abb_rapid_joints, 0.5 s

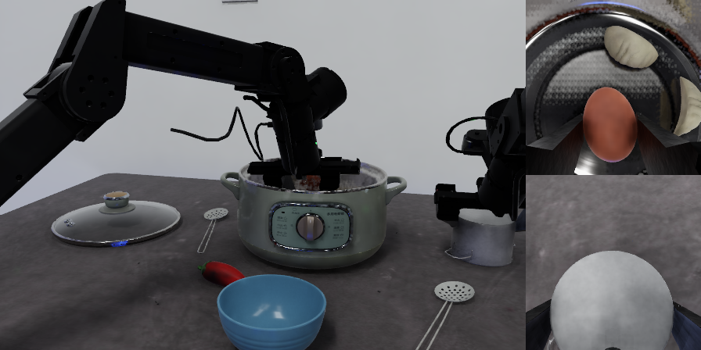R joints 4 120 84 -7 0 0, 556 -271 54, 69 4 -72, 6 -100 0, 89. L joints -34 140 133 -53 -14 -30, 507 2 80, 47 -8 -88, -3 -100 8, 41. Camera -201 -127 306, 93 27 -24, 28 -96 0
T_ROB_R: MoveAbsJ [3.9,119.9,83.5,-7.0,0.1,-0.2], vmax, fine, tool0;
T_ROB_R: g_MoveTo 88.9;
T_ROB_L: MoveAbsJ [-33.6,139.8,132.7,-53.2,-14.3,-30.1], vmax, fine, tool0;
T_ROB_L: g_MoveTo 41.3;

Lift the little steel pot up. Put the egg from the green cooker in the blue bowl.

T_ROB_R: MoveAbsJ [3.9,110.3,79.0,-10.0,-1.8,6.1], vmax, fine, tool0;
T_ROB_R: g_MoveTo 69.7;
T_ROB_L: MoveAbsJ [-34.7,138.2,143.2,-65.0,-15.1,-30.9], vmax, fine, tool0;
T_ROB_L: g_MoveTo 30.7;
